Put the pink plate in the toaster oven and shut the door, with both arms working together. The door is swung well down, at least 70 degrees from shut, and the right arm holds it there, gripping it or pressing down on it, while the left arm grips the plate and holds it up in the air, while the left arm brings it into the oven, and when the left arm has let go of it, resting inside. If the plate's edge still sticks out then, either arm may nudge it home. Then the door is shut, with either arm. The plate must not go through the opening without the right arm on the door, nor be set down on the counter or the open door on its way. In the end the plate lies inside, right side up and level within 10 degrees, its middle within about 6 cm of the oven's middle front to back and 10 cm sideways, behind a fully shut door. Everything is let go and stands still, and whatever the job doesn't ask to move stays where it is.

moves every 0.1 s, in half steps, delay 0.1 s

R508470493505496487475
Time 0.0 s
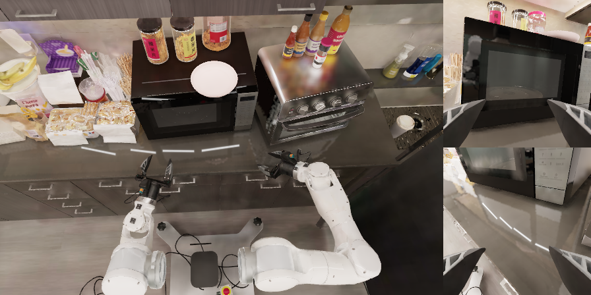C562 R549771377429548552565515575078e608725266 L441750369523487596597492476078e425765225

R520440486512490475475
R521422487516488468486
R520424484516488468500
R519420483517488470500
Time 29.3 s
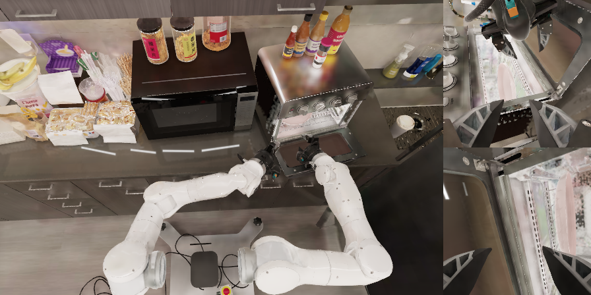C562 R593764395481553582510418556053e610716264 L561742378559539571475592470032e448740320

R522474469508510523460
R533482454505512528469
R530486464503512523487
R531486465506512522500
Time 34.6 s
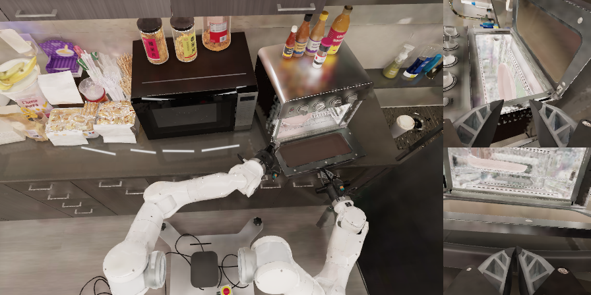C562 R617778370481526595597492522000e587752241 L561742378559539571475592470032e448740320

R500458512497504510500
R502448508496502503500
R501452507496500500500
R498432515497500496500
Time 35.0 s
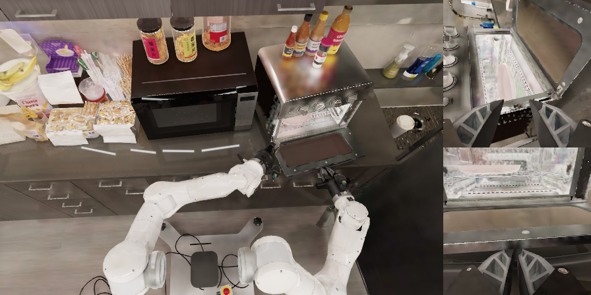C562 R617775372481531593598502519000e589751242 L561742378559539571475592470032e448740320

R497416521498500495500
R495406529497498494500
R491406532496496495500
R488404537496496495500
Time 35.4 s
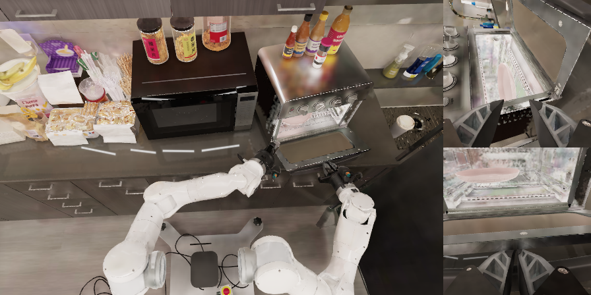C562 R616763375482540590598503518000e594745245 L561742378559539571475592470032e448740320

R487404543494496494500
R486406549495496493500
R484408553494496494500
R482418556491496495500
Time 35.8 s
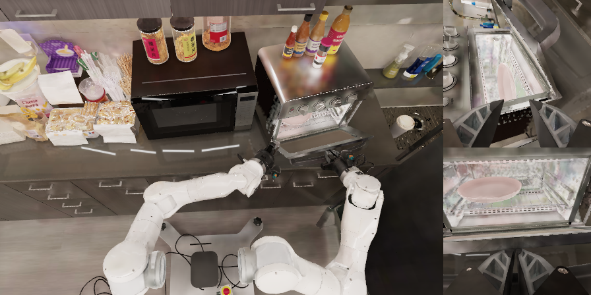C562 R614749383482548586598502519000e602737254 L561742378559539571475592470032e448740320

R482422561492496493500
R481432563494496494500
R483438564494496494500
R484450557491498495500e526380547
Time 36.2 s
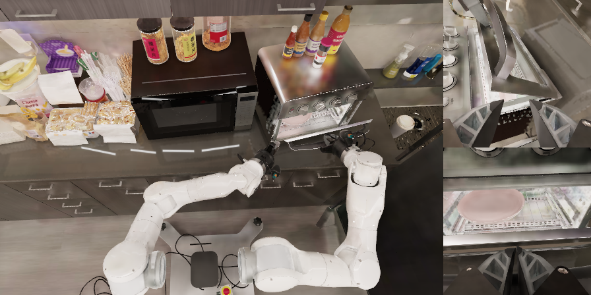C562 R611739393481555582598502521000e607724264 L561742378559539571475592470032e448740320

R488460550494498494500e517368535
R494474536495498493500
R497484526494500494500
R497486526
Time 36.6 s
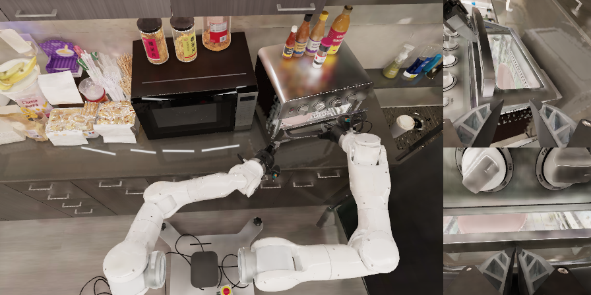C562 R608734402481559578597502522000e610702272 L561742378559539571475592470032e448740320

R498488524497500496500
R498490520e490454522
R498490515
R498490515499500497500
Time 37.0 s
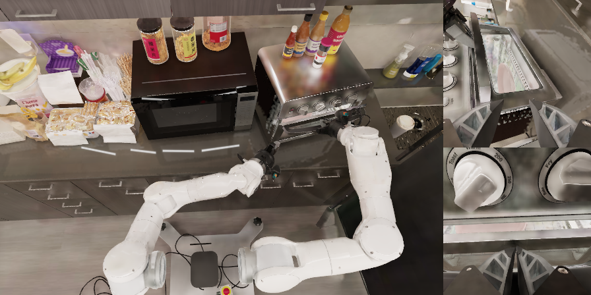C562 R607733406482561577597501522000e609691277 L561742378559539571475592470032e448740320

R497490517
R498490512
R498490512
R497488514
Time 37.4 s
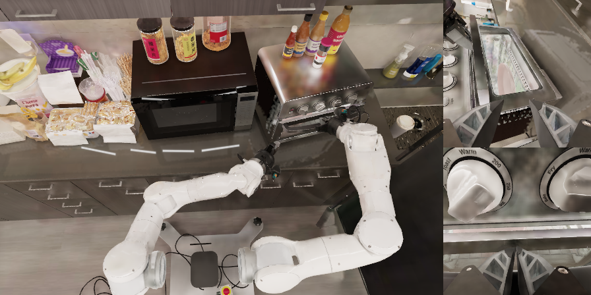C562 R607733408482562576598501522000e607688279 L561742378559539571475592470032e448740320

R497490510
R499490506
R497490505
R497490505
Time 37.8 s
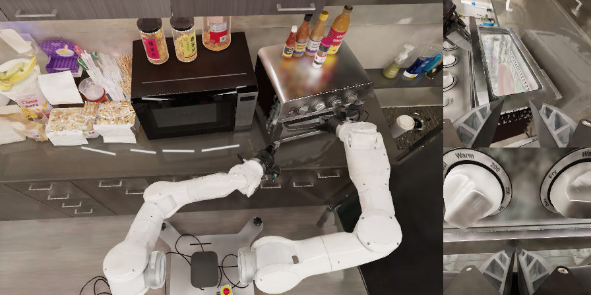C562 R607732409482562576598500522000e607686280 L561742378559539571475592470032e448740320

R498490503
R498490503
R498490503
R498490503
R498490503
R498492503
R498494503
R498494503
R498494503
R498494503
R498494503
R498494503
R498494503
R498494503
R498494503
R503478486
R506462469
R510448446499500502516
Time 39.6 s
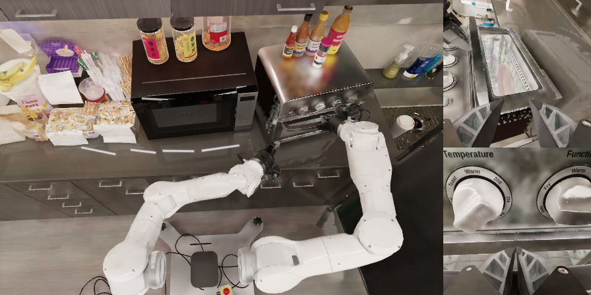C562 R608727407483561577598499522000e608691277 L561742378559539571475592470032e448740320

R512440429499500502516
R510436434503498502540
R502442444506498506540
R498464471505500507527
